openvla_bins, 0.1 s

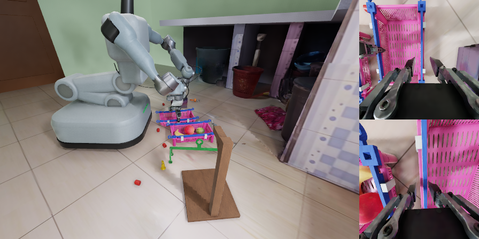R -11 19 1316, 0 87 49, -17 -48 86, 32. L -16 -146 1426, -27 86 43, -17 -48 86, 39. Camera 712, 0 -87 -49

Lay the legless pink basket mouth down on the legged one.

128 128 128 128 128 128 0 128 128 128 128 128 128 100
